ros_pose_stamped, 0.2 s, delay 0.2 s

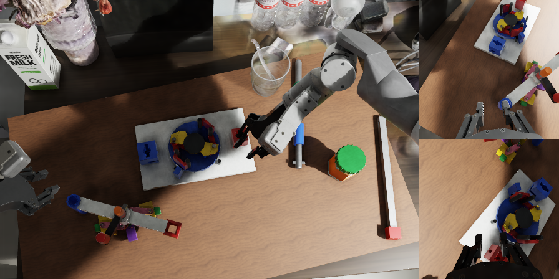R 422 -116 161, -20 65 -73, 74 59 33, 27. L 420 264 236, 31 -59 -75, -89 -47 0, 29. Camera 169 19 1042, 31 -7 -95, -23 -97 0
right_pose: {position: {x: 0.4225, y: -0.1155, z: 0.1610}, orientation: {x: -0.351, y: -0.862, z: -0.283, w: 0.231}}
right_gripper: {position: 0.0274}
left_pose: {position: {x: 0.4199, y: 0.2642, z: 0.2357}, orientation: {x: 0.800, y: -0.483, z: 0.305, w: 0.184}}
left_gripper: {position: 0.0295}

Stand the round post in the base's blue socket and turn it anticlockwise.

right_pose: {position: {x: 0.4699, y: -0.2158, z: 0.1492}, orientation: {x: -0.240, y: -0.953, z: -0.152, w: 0.104}}
right_gripper: {position: 0.0286}
left_gripper: {position: 0.0297}
